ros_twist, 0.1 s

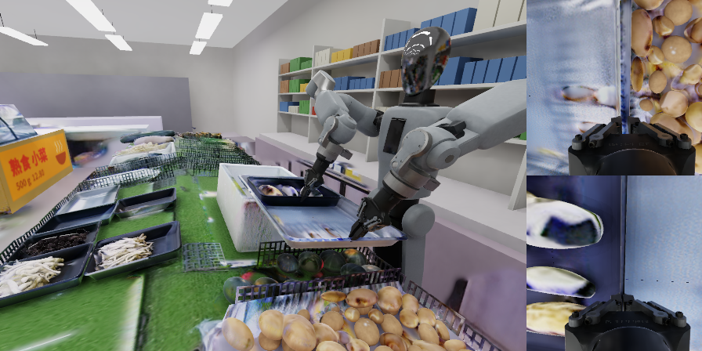R 502 7 226, 37 -17 -91, 5 98 -17, 3. L 502 303 230, 30 -35 -89, 12 94 -33, 10. Camera 929 792 593, -31 -90 -29, -95 33 0

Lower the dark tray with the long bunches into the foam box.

right_twist: {linear: {x: -0.010, y: -0.004, z: 0.045}, angular: {x: 0.00, y: 0.00, z: 0.00}}
right_gripper: {position: 0.000}
left_twist: {linear: {x: 0.000, y: 0.000, z: 0.000}, angular: {x: 0.00, y: 0.00, z: 0.00}}
left_gripper: {position: 0.000}
